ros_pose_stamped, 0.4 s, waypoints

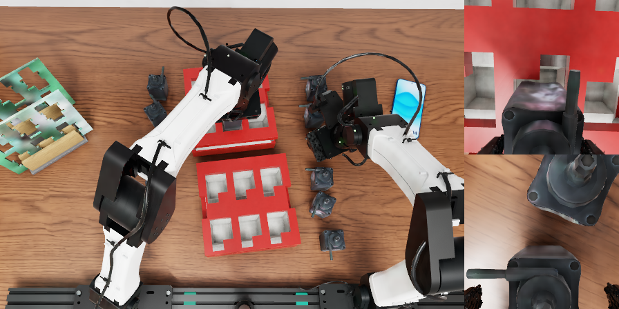R 356 -189 66, 32 16 -93, 44 -90 0, 74. L 389 26 135, 19 2 -98, 11 -99 0, 41. Camera 31 31 903, 32 0 -95, -1 -100 0
right_pose: {position: {x: 0.3562, y: -0.1885, z: 0.0665}, orientation: {x: -0.958, y: -0.219, z: -0.179, w: 0.042}}
right_gripper: {position: 0.0744}
left_pose: {position: {x: 0.3892, y: 0.0257, z: 0.1345}, orientation: {x: -0.994, y: -0.054, z: -0.094, w: 0.006}}
left_gripper: {position: 0.0411}

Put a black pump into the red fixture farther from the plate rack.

right_pose: {position: {x: 0.3562, y: -0.1885, z: 0.0665}, orientation: {x: -0.958, y: -0.219, z: -0.180, w: 0.042}}
right_gripper: {position: 0.0343}
left_pose: {position: {x: 0.3877, y: 0.0269, z: 0.1293}, orientation: {x: -0.994, y: -0.054, z: -0.099, w: 0.000}}
left_gripper: {position: 0.0000}
